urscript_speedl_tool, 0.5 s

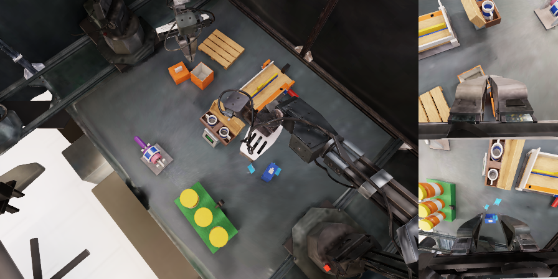R 108 640 187, -16 99 1, 61 9 79, 32. L -62 658 461, 17 81 -56, -94 -4 -34, 0. Camera 793, -1 96 29, 100 1 0

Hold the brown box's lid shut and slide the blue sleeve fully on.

speedl(in_tool([-0.187, 0.001, 0.031, -0.17, 0.57, -0.10]), a=5) # right
rq_move(138) # right
speedl(in_tool([0.106, -0.077, 0.109, -0.26, 0.27, 0.21]), a=5) # left
rq_move(255) # left
